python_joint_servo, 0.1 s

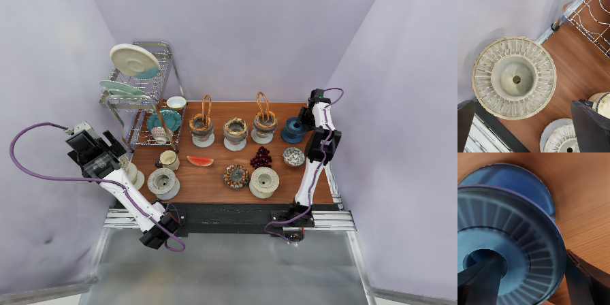R joints -13 134 124 -59 4 11, 496 -426 94, 32 -15 -94, -42 -91 0, 55. L joints 47 52 74 -57 2 1, 170 478 321, 58 58 -58, 70 -71 0, 86. Camera -182 5 961, 50 0 -86, 1 -100 1
right.servo_j([-0.224, 2.346, 2.161, -1.026, 0.074, 0.195])
right.gripper.move(0.055)
left.servo_j([0.814, 0.911, 1.298, -1.003, 0.031, 0.025])
left.gripper.move(0.086)

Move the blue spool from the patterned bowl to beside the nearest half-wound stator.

right.gripper.move(0.019)
left.servo_j([0.803, 0.907, 1.294, -1.007, 0.028, 0.022])
left.gripper.move(0.082)
